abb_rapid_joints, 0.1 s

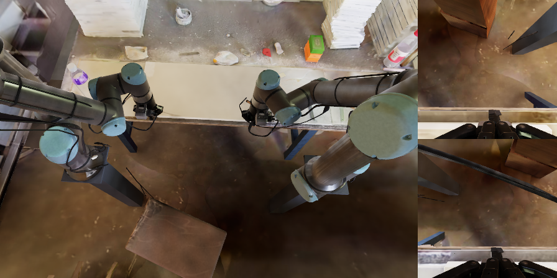R joints 122 -89 142 -142 -90 32, 222 -208 15, -1 -1 -100, 1 100 -1, 0. L joints 19 -94 146 -143 -90 -70, 226 250 17, 0 0 -100, 1 100 0, 0. Camera -311 -25 1015, 41 1 -91, 4 -100 1
T_ROB_R: MoveAbsJ [121.7,-88.9,141.7,-142.4,-90.1,32.1], vmax, fine, tool0;
T_ROB_R: g_MoveTo 0.0;
T_ROB_L: MoveAbsJ [19.3,-93.9,146.5,-142.8,-90.1,-70.3], vmax, fine, tool0;
T_ROB_L: g_MoveTo 0.5;

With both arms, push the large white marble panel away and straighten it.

T_ROB_R: MoveAbsJ [121.6,-89.4,141.5,-141.8,-90.2,32.0], vmax, fine, tool0;
T_ROB_L: MoveAbsJ [19.2,-94.3,146.2,-142.2,-89.9,-70.4], vmax, fine, tool0;
T_ROB_L: g_MoveTo 0.0;
